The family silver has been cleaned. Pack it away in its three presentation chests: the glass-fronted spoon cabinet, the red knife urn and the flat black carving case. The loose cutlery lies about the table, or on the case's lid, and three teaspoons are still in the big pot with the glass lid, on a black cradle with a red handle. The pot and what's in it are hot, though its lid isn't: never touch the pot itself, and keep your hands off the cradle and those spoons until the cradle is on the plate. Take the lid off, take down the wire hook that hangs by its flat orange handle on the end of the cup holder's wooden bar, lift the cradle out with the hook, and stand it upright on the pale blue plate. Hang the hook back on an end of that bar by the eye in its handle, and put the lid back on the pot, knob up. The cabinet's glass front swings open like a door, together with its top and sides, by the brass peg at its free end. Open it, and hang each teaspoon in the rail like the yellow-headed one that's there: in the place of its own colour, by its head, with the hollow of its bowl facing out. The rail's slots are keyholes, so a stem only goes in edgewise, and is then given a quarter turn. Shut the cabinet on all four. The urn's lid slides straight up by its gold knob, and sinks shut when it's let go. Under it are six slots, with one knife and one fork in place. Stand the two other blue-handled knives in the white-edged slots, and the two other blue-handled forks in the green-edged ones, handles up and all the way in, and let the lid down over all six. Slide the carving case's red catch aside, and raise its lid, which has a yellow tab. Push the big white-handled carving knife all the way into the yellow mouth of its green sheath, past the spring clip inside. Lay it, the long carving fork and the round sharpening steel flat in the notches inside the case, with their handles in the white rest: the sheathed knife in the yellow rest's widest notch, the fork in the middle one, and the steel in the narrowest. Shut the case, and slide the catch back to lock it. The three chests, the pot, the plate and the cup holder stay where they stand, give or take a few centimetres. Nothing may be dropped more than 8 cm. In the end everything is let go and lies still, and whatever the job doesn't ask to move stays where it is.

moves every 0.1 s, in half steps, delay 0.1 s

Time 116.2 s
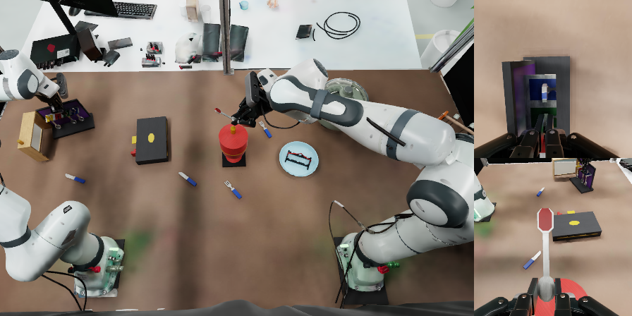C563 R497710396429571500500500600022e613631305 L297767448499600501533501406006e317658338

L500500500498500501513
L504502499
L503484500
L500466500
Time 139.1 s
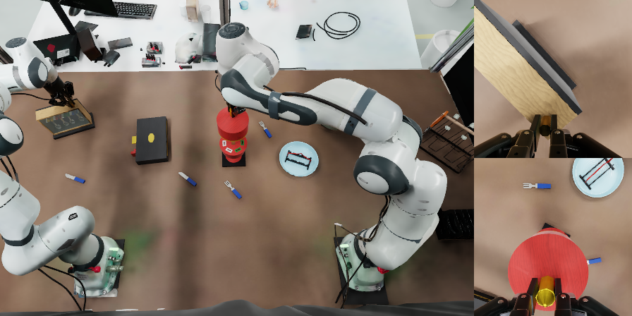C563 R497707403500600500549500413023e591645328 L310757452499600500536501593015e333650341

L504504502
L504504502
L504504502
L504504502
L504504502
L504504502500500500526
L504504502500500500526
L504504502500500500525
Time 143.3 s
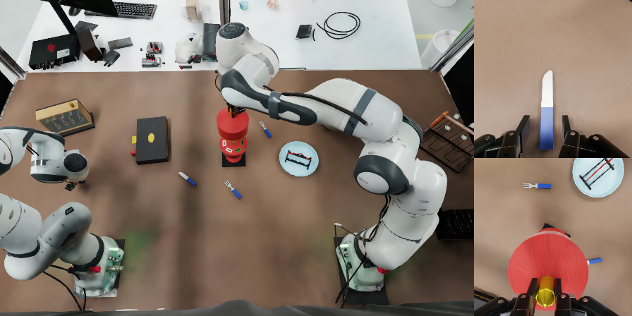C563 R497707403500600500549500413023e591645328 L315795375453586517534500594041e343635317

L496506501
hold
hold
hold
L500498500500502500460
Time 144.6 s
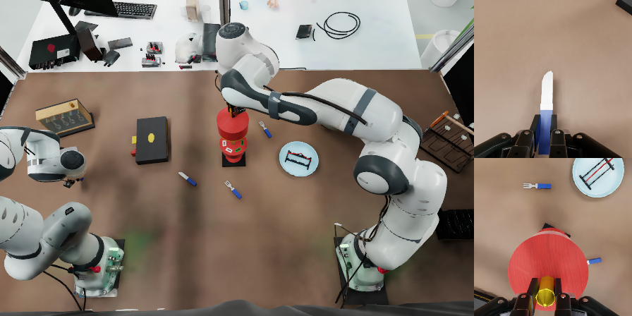C563 R497707403500600500549500413023e591645328 L319788379454587519535498594015e351632312

L605462551507496489490
L619460548509496485490
L624460542507496484490
L626462532506496479490
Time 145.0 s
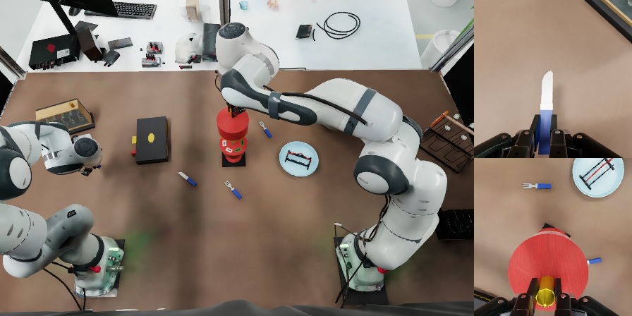C563 R497707403500600500549500413023e591645328 L344780389463590524531488594015e362630306

L626460529504496476490
L627462524503498472490
L627464521500498469490
L629464517498496466490
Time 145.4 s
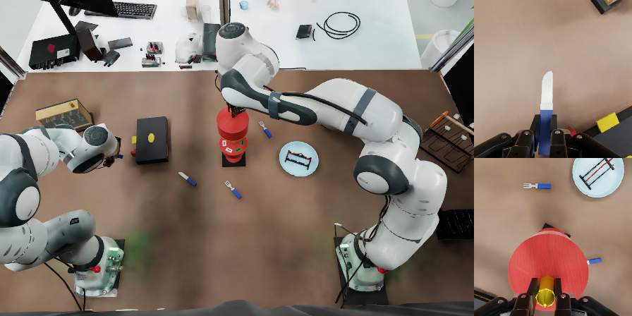C563 R497707403500600500549500413023e591645328 L371771395481594527526478594015e368630298

L630464518494496464490
L631464515493498462490
L629468514492498458490
L630470511489500455490
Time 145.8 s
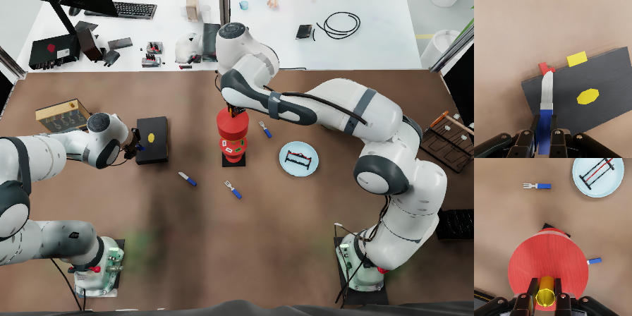C563 R497707403500600500549500413023e591645328 L399763399508597524516475596015e366629297

L630468511488500453490
L631466513487498452490
L630470511487500452490
L628472509485500450490
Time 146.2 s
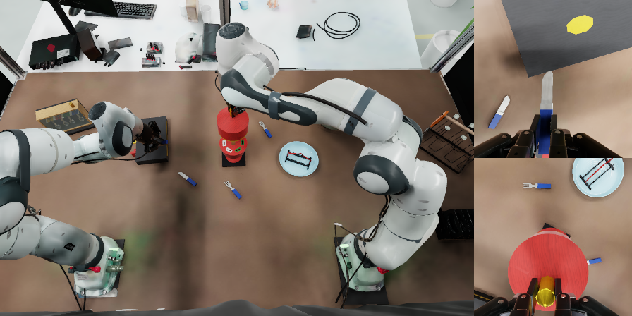C563 R497707403500600500549500413023e591645328 L427756401540590516507480598015e366630303

L630468511484500449490
L628468509483500447490
L627470511483500447490
L623474509484500451490
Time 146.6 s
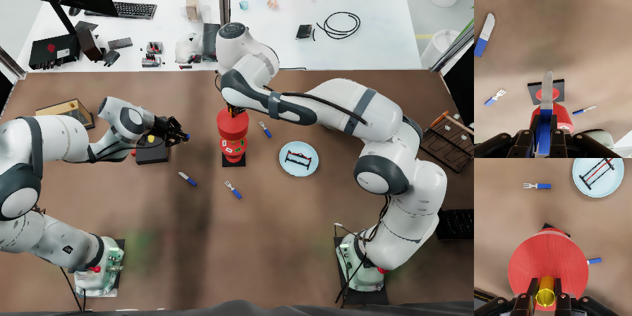C563 R497707403500600500549500413023e591645328 L454749402571570505500492600015e370632312

L620474509485500456490
L597478506489500468490
L576486508494498479490
L561494505498498491490
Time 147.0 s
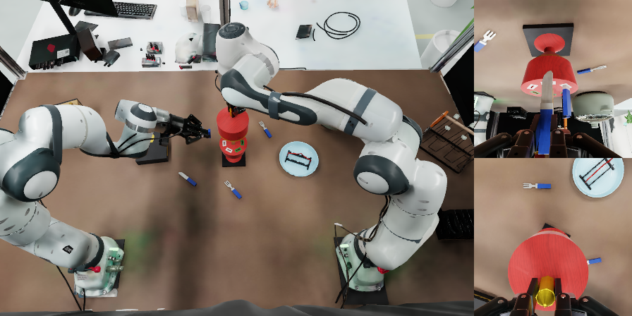C563 R497707403500600500549500413023e591645328 L475745403586551500499501600015e375636321

L561498502
L551502503
L544502503
L522502505
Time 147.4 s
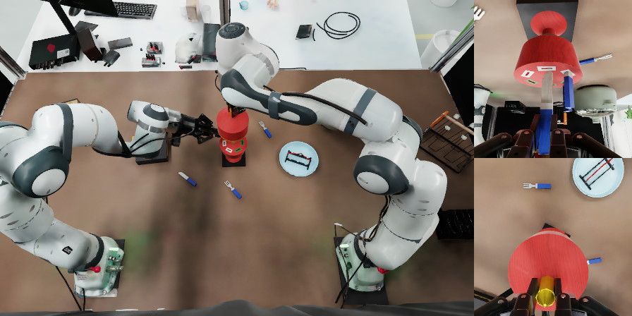C563 R497707403500600500549500413023e591645328 L485744403587550501499501600015e378638324

L508502504
hold
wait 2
L499504496496500498490
L498510494495498497490
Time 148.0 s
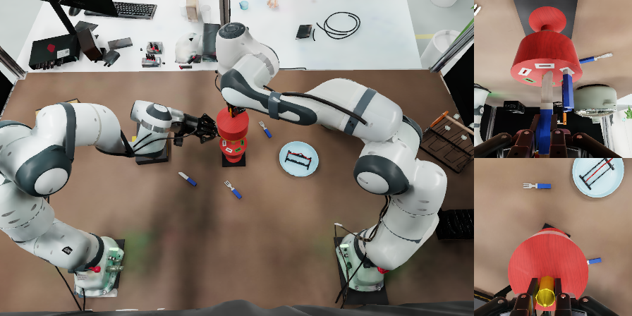C563 R497707403500600500549500413023e591645328 L486744403587550501498502600015e379639325

L496510495
L499504498
hold
L500504500
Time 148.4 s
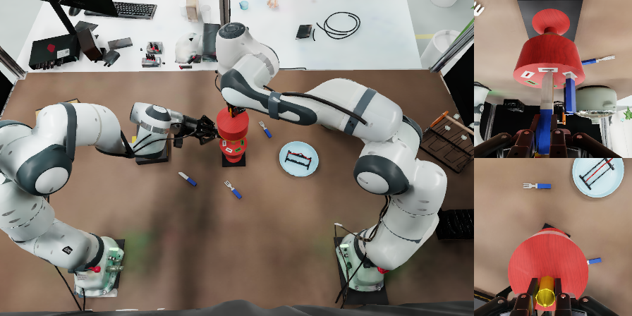C563 R497707403500600500549500413023e591645328 L485746402587549500498503600015e379639326

L500510500
L502516499
L502518499
L502524499
L500518503
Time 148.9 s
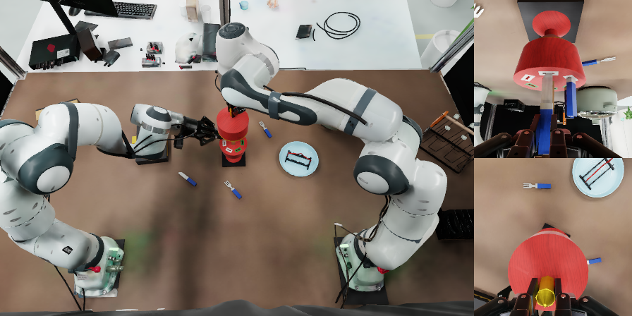C563 R497707403500600500549500413023e591645328 L486749402587549500498503600015e379640327

L500510503
L501512502
L500518500
L501518502
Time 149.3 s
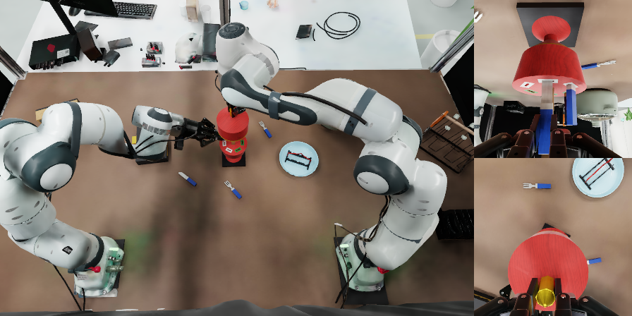C563 R497707403500600500549500413023e591645328 L485751402587549500498503600015e380641329

L500518500
L500518500
L500516500
L501516502
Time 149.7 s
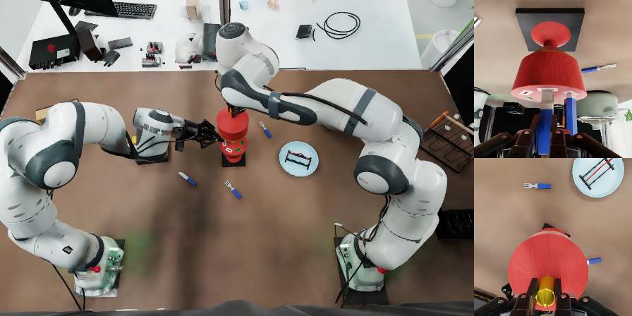C563 R497707403500600500549500413023e591645328 L485754402587549500498503600015e381642330

L501518502
L500518500
L500518500
L500516500
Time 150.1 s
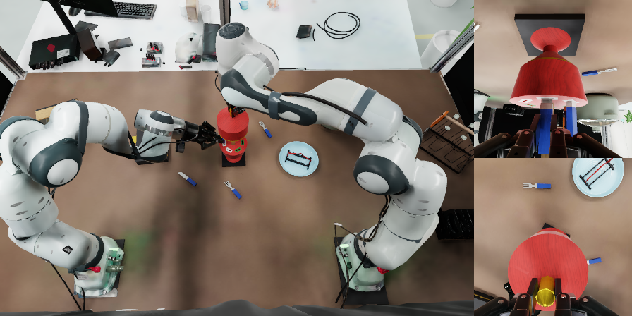C563 R497707403500600500549500413023e591645328 L486757402587549500498503600015e381643332

L500516500
L500514500
L500508500
L500504500
